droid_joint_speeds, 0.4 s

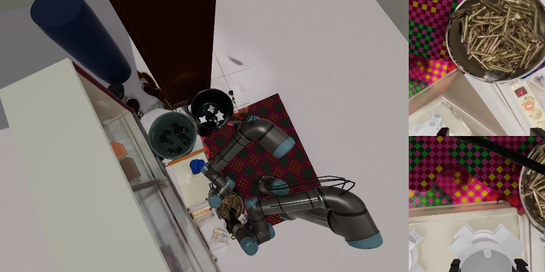R joints 120 -67 99 -119 -91 30, 446 151 288, -3 -3 -100, 0 100 -3, 52. L joints 91 -101 130 -127 -105 28, 400 320 366, 15 -25 -96, 48 86 -14, 76. Camera 450 -31 1459, -6 -21 -98, -95 30 -1

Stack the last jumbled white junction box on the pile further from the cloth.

[0.01, 0.05, 0.00, -0.02, -0.03, 0.02, 0.87, 0.00, 0.00, 0.00, 0.00, 0.00, 0.00, 0.13]
